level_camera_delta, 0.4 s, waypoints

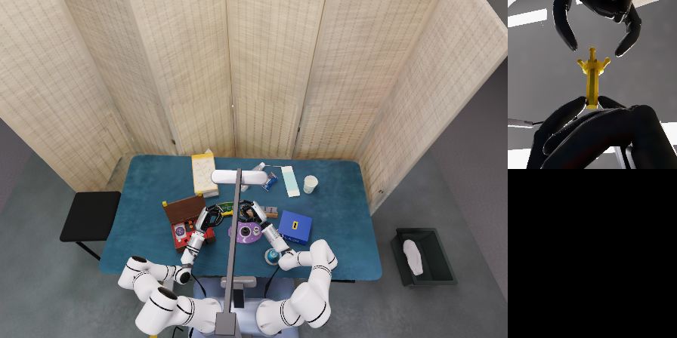R -55 1119 527, -81 -51 -29, -14 -30 94, 41, tips -24 99 118, -42 130 139, -43 79 93, -54 79 74, -68 84 61. L -109 1108 514, 73 -68 -3, -11 -17 98, 11, tips 27 99 112, 52 111 132, 49 78 87, 63 78 74, 72 83 55. Camera 1402, 2 83 56, 100 -2 0

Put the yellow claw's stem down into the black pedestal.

R469484490497495501507t500500500m500500500r500500500 L501499500500500500489t500500500i500500500
